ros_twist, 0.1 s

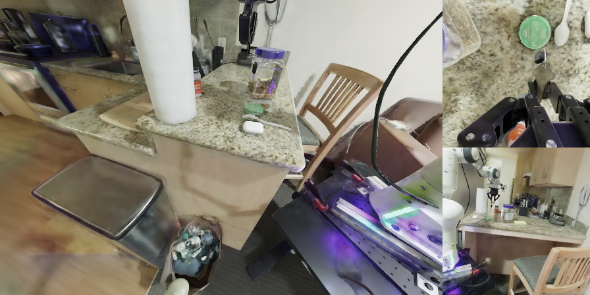R 519 261 171, -4 1 -100, -67 74 3, 23. Camera 97 571 239, 64 -38 -67, -47 -88 6

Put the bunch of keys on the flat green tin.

twist: {linear: {x: -0.009, y: 0.009, z: -0.069}, angular: {x: 0.00, y: 0.00, z: 0.00}}
gripper: {position: 0.000}
